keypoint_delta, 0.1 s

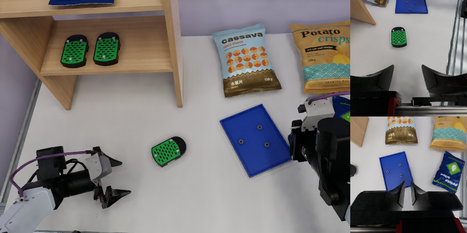R 252 719 302, -8 56 82, 99 -1 10, 17. L -210 794 227, 86 38 33, 36 -2 -93, 83. Camera 852, -7 88 46, 100 8 0

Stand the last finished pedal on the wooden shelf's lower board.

R509494497506503498497503496 L500500500500500499501500500
